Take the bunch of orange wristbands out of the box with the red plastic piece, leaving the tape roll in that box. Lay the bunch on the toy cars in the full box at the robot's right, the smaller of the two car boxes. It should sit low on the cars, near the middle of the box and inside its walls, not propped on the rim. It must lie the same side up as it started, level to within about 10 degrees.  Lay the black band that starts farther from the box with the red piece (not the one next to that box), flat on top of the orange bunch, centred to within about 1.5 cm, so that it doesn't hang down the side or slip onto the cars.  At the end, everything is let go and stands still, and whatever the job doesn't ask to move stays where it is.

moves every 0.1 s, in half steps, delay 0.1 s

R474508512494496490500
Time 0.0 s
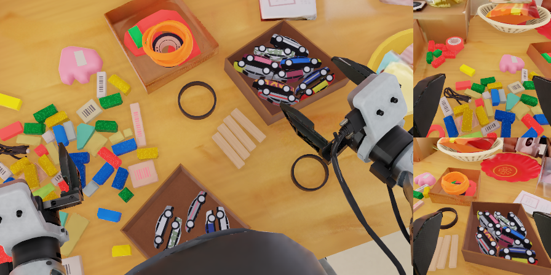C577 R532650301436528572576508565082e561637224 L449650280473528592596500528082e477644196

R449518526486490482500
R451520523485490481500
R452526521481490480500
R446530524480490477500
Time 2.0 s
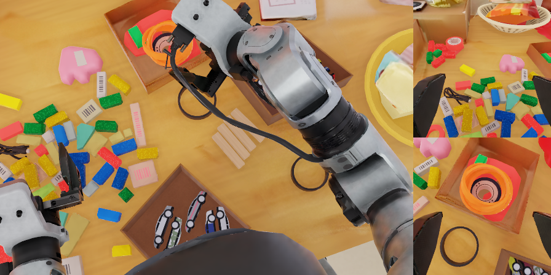C577 R496662318446576536558503581082e543632269 L449650280473528592596500528082e477644196

R484498514498498495500
R485496513
R490494511
R494492508
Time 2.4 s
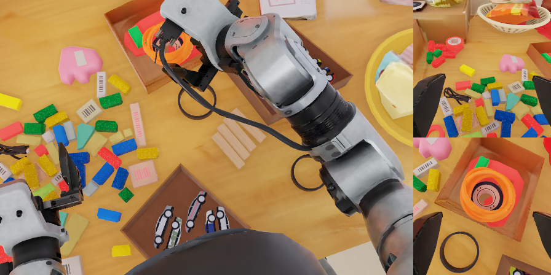C577 R494663319447577534558504582082e541630271 L449650280473528592596500528082e477644196

R496488509
R496488509
R496488509
R498492508
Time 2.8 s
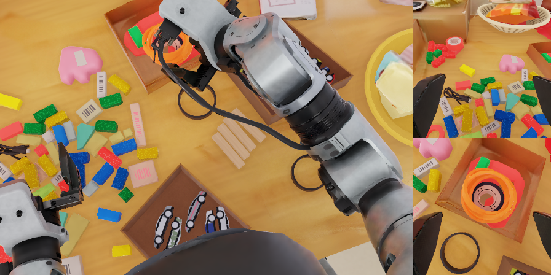C577 R494663320447577535557503582082e541630271 L449650280473528592596500528082e477644196

R500496504
R501496503
R501496503
hold
hold
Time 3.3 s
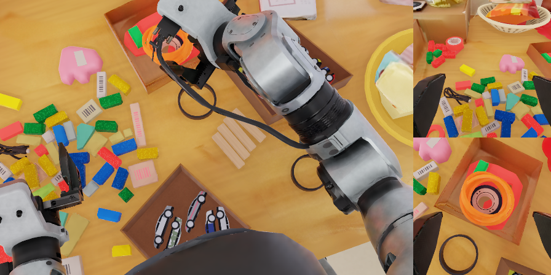C577 R494662320447577535557502582082e540630271 L449650280473528592596500528082e477644196

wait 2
R486524511
R472548520
R475550519
R484540514
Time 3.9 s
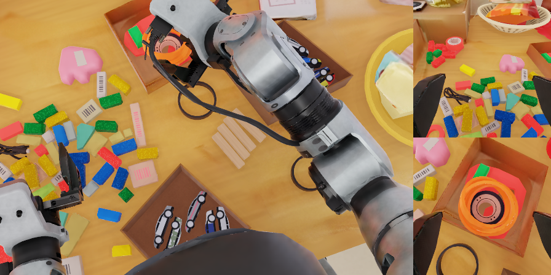C577 R490668323447577535558502582082e537629272 L449650280473528592596500528082e477644196

R488530512
R485524508
R489518504
R493510501500498500467
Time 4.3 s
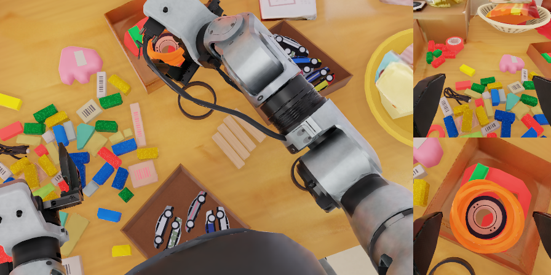C577 R489672324447577536558502581076e535628272 L449650280473528592596500528082e477644196

R496504500500498500467
R496502498500498500479
R496502498
hold
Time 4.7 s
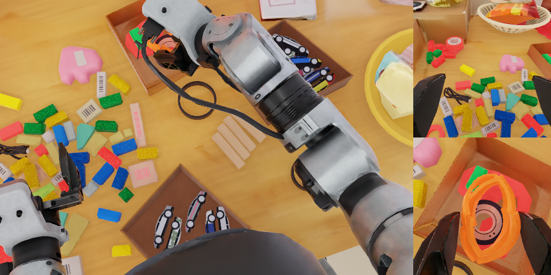C577 R488672324447577536558502582050e535628272 L449650280473528592596500528082e477644196

hold
hold
R499488497
R499476497
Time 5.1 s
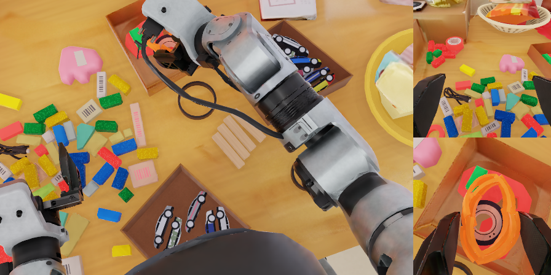C577 R488672324447577536558502582050e535628273 L449650280473528592596500528082e477644196

R499450497
R500432500
R502446501
R503476499
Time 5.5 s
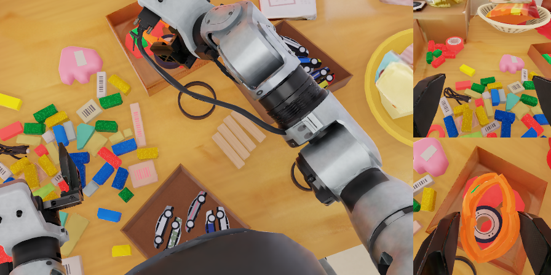C577 R488662324446577535557502582050e535627274 L449650280473528592596500528082e477644196

R503496499
hold
hold
hold
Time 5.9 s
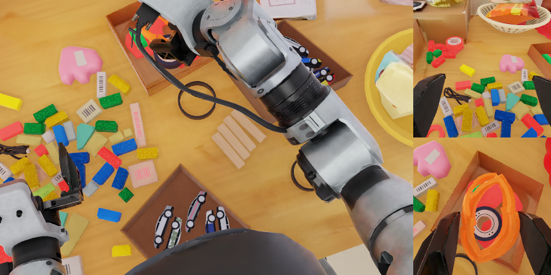C577 R488662324447577535557502582050e538627274 L449650280473528592596500528082e477644196

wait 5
R529496494
R558492486
R576490482
R572490475
R572490475
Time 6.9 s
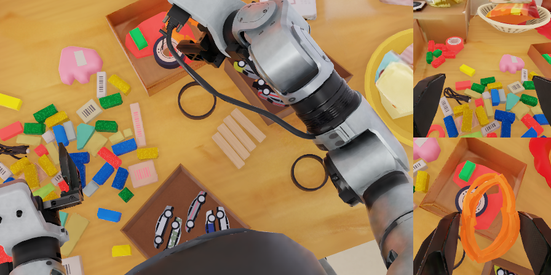C577 R502661322448577536557501582050e547629272 L449650280473528592596500528082e477644196

R573490478
R574492481
R577496480
R578496483
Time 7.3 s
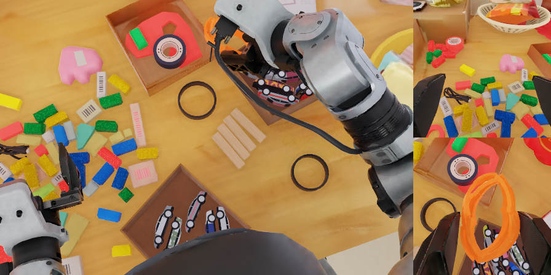C577 R514660318448578535557501582050e557630268 L449650280473528592596500528082e477644196

R577498484
R574500485
R554500491
R536504495
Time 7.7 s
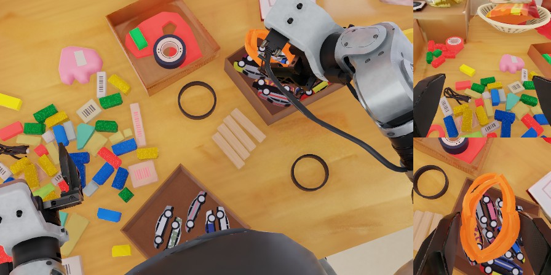C577 R526661315447577535556502583050e566630262 L449650280473528592596500528082e477644196

R528514498
R526530497
R521536499
R515536501
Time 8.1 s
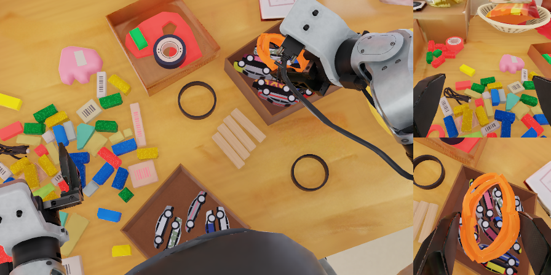C577 R528664314446576535556502583050e568631260 L449650280473528592596500528082e477644196

R515534501
R513526500
R513524497
R513524497
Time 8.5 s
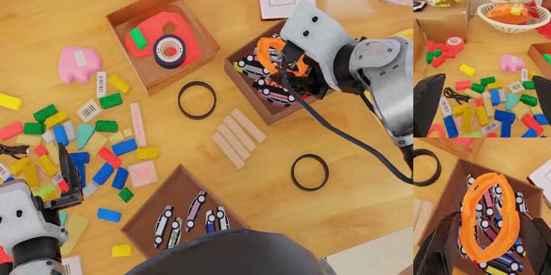C577 R528667315445576535556502583050e567632258 L449650280473528592596500528082e477644196

R513526497
R513524497
R513522495
R513522495
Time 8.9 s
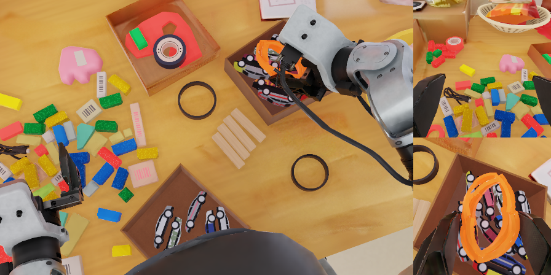C577 R528670315445576535556502583050e567632258 L449650280473528592596500528082e477644196

R512518495497504496532
R511514496497504496532
R511512496496504498521
R511508496
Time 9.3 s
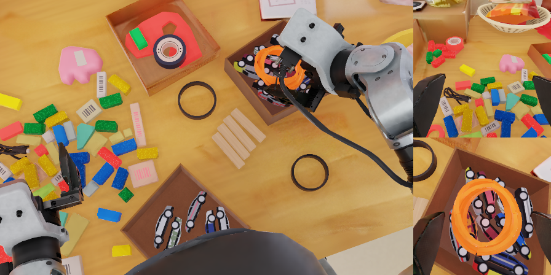C577 R528671315446576535556502583081e567632258 L449650280473528592596500528082e477644196

R511508496
R510506498
R509506500
R507504499
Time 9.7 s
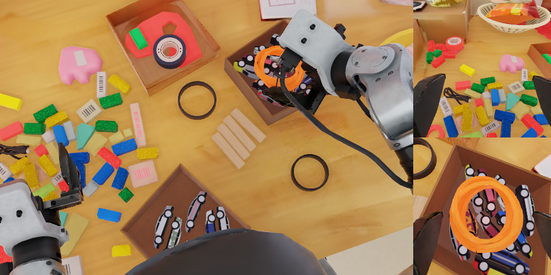C577 R529672315446577535557502582081e567633257 L449650280473528592596500528082e477644196

R505502498
hold
hold
hold
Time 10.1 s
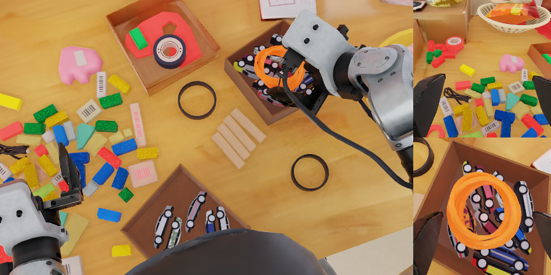C577 R530671315447577535558502582081e568632257 L449650280473528592596500528082e477644196

R500468496
R502434492
R502434483
R503454477
R504480455497500496482
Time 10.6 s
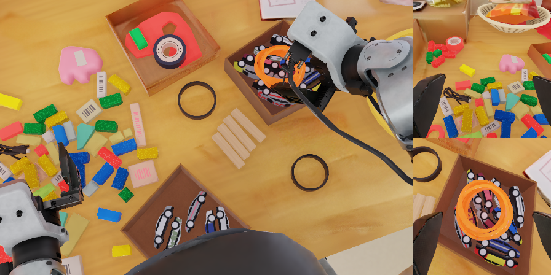C577 R530663311447577535558502582078e570631256 L449650280473528592596500528082e477644196

R511492436495500491482
R512498421494500490469
R513500419495500491478
R511502427497500492488
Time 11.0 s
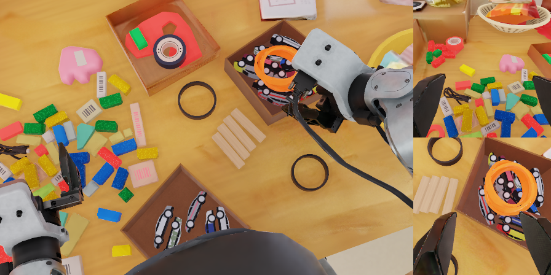C577 R533662298451581532558503582045e573631250 L449650280473528592596500528082e477644196

R512504430497500492478
R512508426496500489480
R512512426495500491488
R508518435496498494500
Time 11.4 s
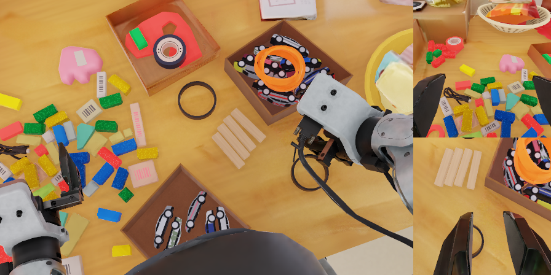C577 R535663286455584530558502581025e576630242 L449650280473528592596500528082e477644196

R507520445
R502520454
R502516465
R499514470
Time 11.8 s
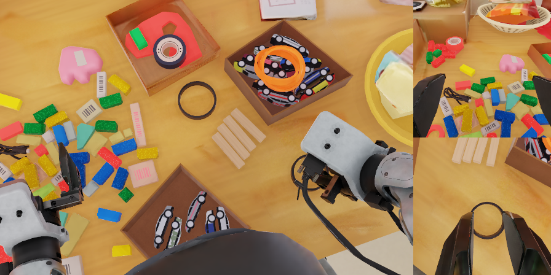C577 R536667278456585529558502581024e577629233 L449650280473528592596500528082e477644196

R498508481
R497508483
R500510482
R502512479
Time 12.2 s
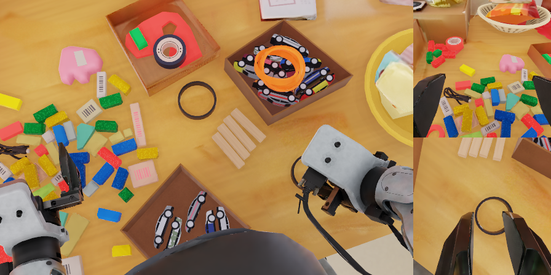C577 R537668276456585530558501582024e577628228 L449650280473528592596500528082e477644196

R501512480
R501514480
R501514480
R499510484
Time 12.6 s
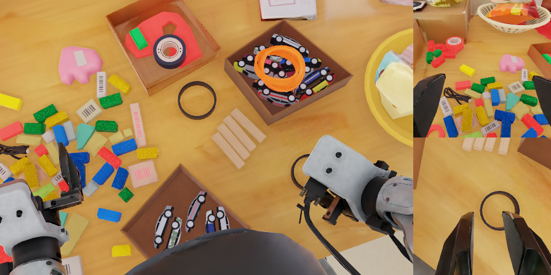C577 R537669273456584530558501582024e578627225 L449650280473528592596500528082e477644196

R498506490
R498506490
R498506490
R500506491
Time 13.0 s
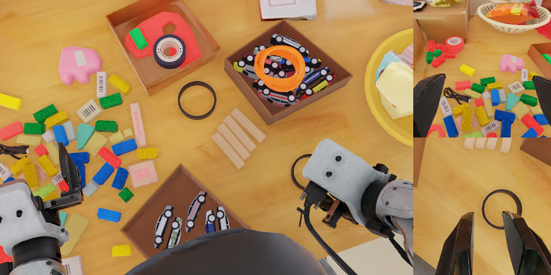C577 R537669273456584530558501582024e578626224 L449650280473528592596500528082e477644196

R501504494
R500502496
hold
hold
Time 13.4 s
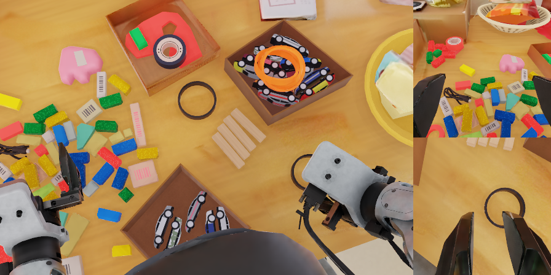C577 R537670272456585529557502582024e577626224 L449650280473528592596500528082e477644196

hold
hold
R496530503
R492558507
R492554507
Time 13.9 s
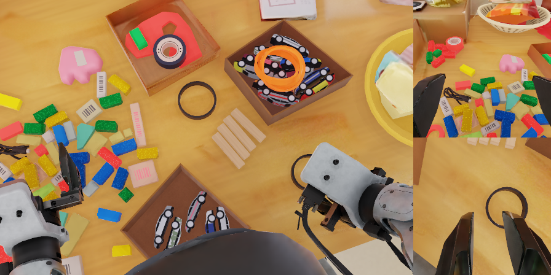C577 R536676272456585529558502581024e577627223 L449650280473528592596500528082e477644196

R493538505
R495526506
R496522504
R496514504
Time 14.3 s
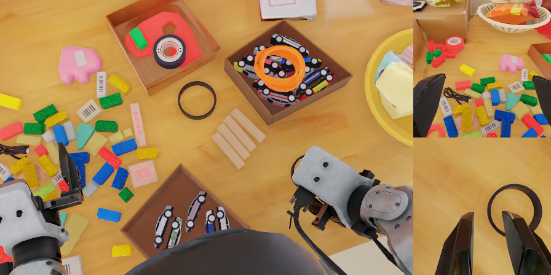C577 R536680273456585529558502582024e575628224 L449650280473528592596500528082e477644196

R496506504502500501476
R497502505502500501476
R498500504502500501488
hold
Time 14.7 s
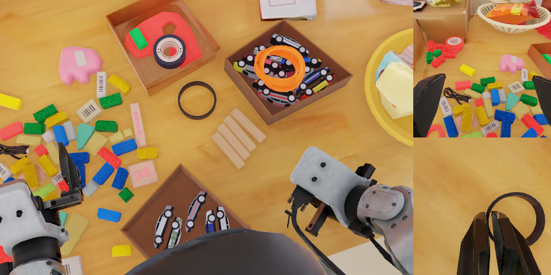C577 R536681273456585529558502582004e575629224 L449650280473528592596500528082e477644196

hold
hold
R496456513
R494412526
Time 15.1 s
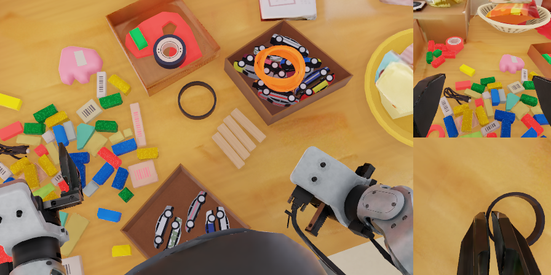C577 R535677275456585530558501582004e575629226 L449650280473528592596500528082e477644196

R497422521
R500462504
R503494495
hold
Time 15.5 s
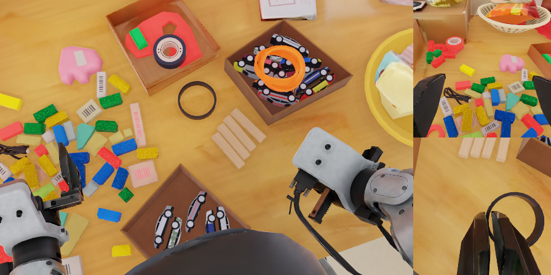C577 R535670276456585530558501581004e576630229 L449650280473528592596500528082e477644196

hold
hold
R490474533
R481450566
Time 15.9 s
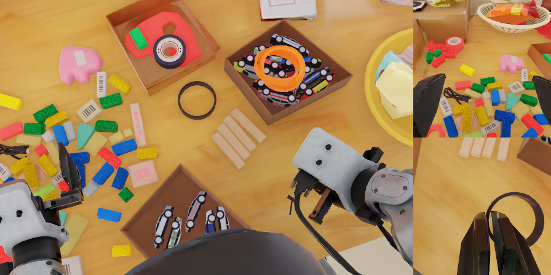C577 R534669278456585530558501582004e575630234 L449650280473528592596500528082e477644196

R478450581
R486470569493504496497
R489486559493506496497
R488494565495504497497
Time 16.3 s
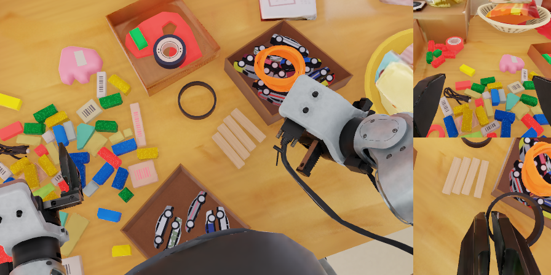C577 R529660294455584531557501582004e571631253 L449650280473528592596500528082e477644196

R482500569495504497497
R481502571
R482504563
R487506554
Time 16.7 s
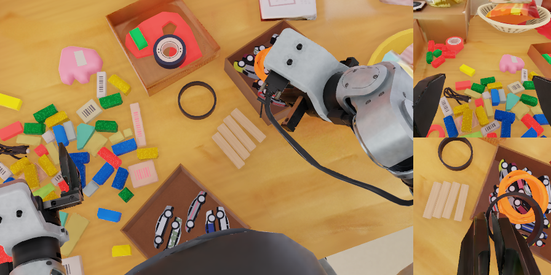C577 R525660305456585529558502582004e567630262 L449650280473528592596500528082e477644196

R489504546
R494500530
R496502522
R496502518
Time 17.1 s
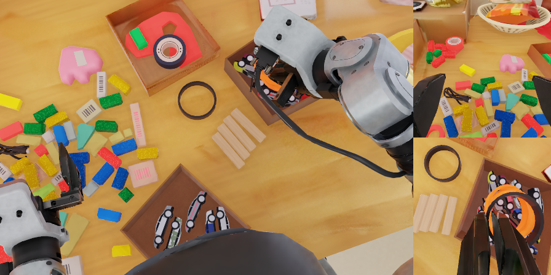C577 R524662309457586528558502581004e564629265 L449650280473528592596500528082e477644196

R496508518
R495510515
R496506513
R497508510
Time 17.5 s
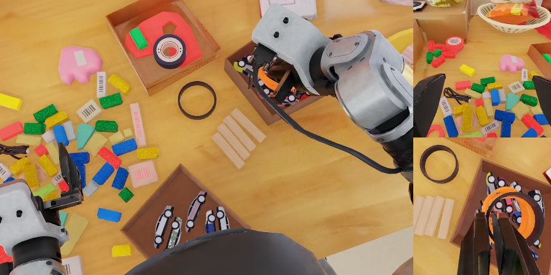C577 R523664310456585528558503582004e564629265 L449650280473528592596500528082e477644196

R498510508
R499510506
R502508510
R502504510
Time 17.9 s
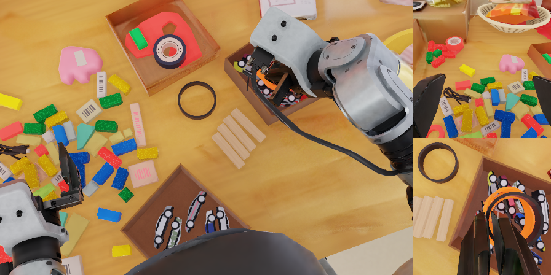C577 R523666310456585528558503582004e563630265 L449650280473528592596500528082e477644196

R500502509
R500498509504500500517
R501498507503500499517
R501498507502500501513
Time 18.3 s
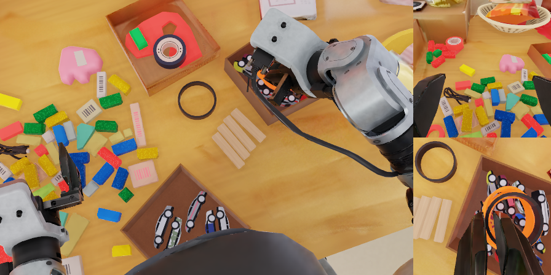C577 R523667310456585528557503582018e563630264 L449650280473528592596500528082e477644196

R499498506
R498496508
R499496506
R500496504
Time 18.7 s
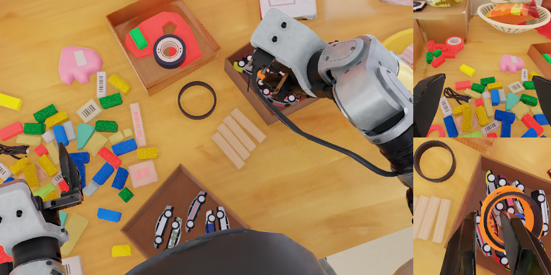C577 R523667310456585528557502582020e563630264 L449650280473528592596500528082e477644196

R499496502
R499496502
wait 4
R503476499
R505452498
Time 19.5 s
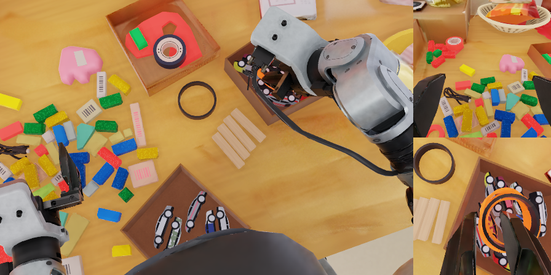C577 R523666311456585529557502582020e565629264 L449650280473528592596500528082e477644196

R520424487506500510540
R531410473512500521540
R524434478511500519540
R507464490508500511530
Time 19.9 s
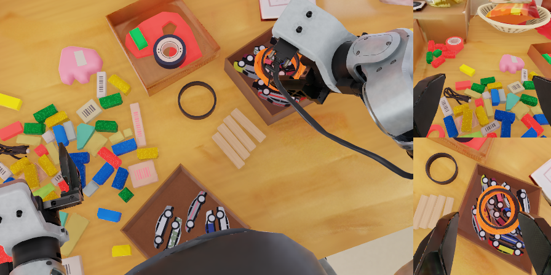C577 R528652308450580534558501582064e568627264 L449650280473528592596500528082e477644196

R499492497501500503518
R502502496497500501507
R502504496
R502504496
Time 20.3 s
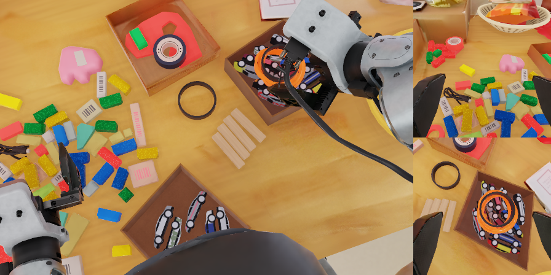C577 R528651308448578535557501582081e570627263 L449650280473528592596500528082e477644196

R503504499
hold
hold
hold
